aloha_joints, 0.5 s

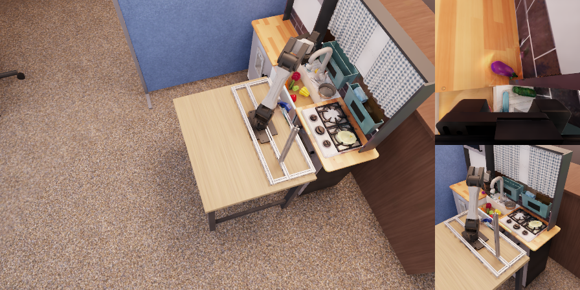R joints 39 123 87 -20 -9 -48, 402 313 157, 33 46 -82, 94 -9 33, 27. Camera -442 -696 1454, 13 44 -89, 96 -29 0
[0.673, 2.150, 1.514, -0.347, -0.154, -0.843, 0.37]

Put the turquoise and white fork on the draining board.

[0.670, 2.070, 1.502, -0.430, -0.156, -0.838, 0.36]
